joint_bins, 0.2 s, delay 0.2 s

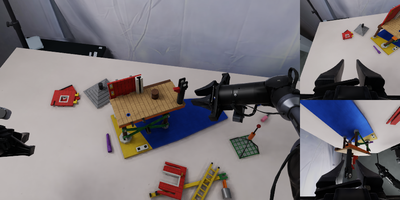R joints -1 116 -82 64 65 69, 434 -130 186, 22 80 -55, -97 24 -5, 30. L joints 19 46 -32 -15 44 31, 217 332 205, 66 6 -75, -5 -99 -12, 35. Camera -16 -55 734, 60 10 -79, 16 -99 0

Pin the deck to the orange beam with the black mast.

128 128 128 128 128 128 80 128 128 128 128 128 128 91
